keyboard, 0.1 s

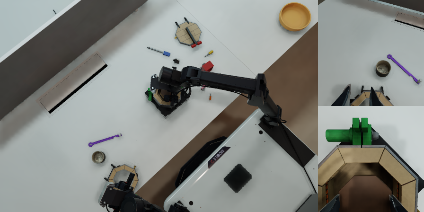R 18 1078 308, -31 95 5, 9 -2 100, 59. L -204 955 -96, -79 50 34, 40 0 92, 24. Camera 1200, -2 98 22, 100 2 0

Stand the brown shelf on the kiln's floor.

R> f3 l1 x11
